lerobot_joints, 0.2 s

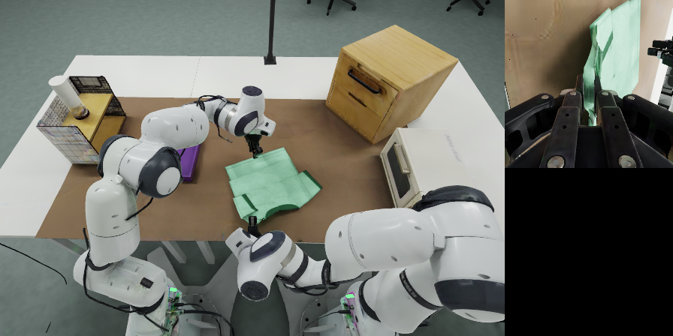R joints 53 -6 26 -149 -70 128 41, 229 35 77, 79 5 -61, 61 4 79, 12. L joints -18 29 -20 -98 9 123 28, 567 40 52, -2 -1 -100, -90 -43 2, 39. Camera -165 16 1008, 56 2 -83, 3 -100 -1
{"right_j1.pos": 52.9, "right_j2.pos": -5.6, "right_j3.pos": 26.2, "right_j4.pos": -148.5, "right_j5.pos": -69.5, "right_j6.pos": 128.2, "right_j7.pos": 41.0, "right_grip.pos": 13, "left_j1.pos": -17.8, "left_j2.pos": 29.1, "left_j3.pos": -19.9, "left_j4.pos": -97.8, "left_j5.pos": 9.0, "left_j6.pos": 123.2, "left_j7.pos": 27.5, "left_grip.pos": 44}

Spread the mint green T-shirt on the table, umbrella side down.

{"right_j1.pos": 52.9, "right_j2.pos": -5.6, "right_j3.pos": 26.2, "right_j4.pos": -148.5, "right_j5.pos": -69.5, "right_j6.pos": 128.2, "right_j7.pos": 41.0, "right_grip.pos": 0, "left_j1.pos": -18.6, "left_j2.pos": 31.0, "left_j3.pos": -19.6, "left_j4.pos": -96.4, "left_j5.pos": 10.8, "left_j6.pos": 124.1, "left_j7.pos": 28.1, "left_grip.pos": 44}
